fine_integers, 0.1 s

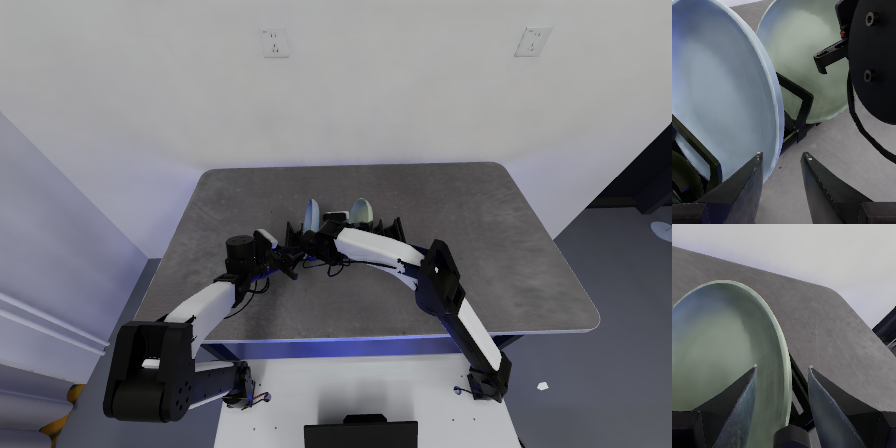R 396 -34 180, 78 -57 -28, -42 -79 45, 29. L 326 165 146, 61 -68 -41, -71 -69 10, 25. Camera -114 59 799, 64 -1 -77, -3 -100 -2
39623,-3416,18030,20970,-1498,13374,2916,32578,16485,14623,21304,-8166,13141,2474

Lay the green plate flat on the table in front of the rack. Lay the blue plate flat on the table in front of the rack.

38173,-2698,18358,21795,-1527,12902,3048,32564,16488,14604,21293,-8192,13132,2612
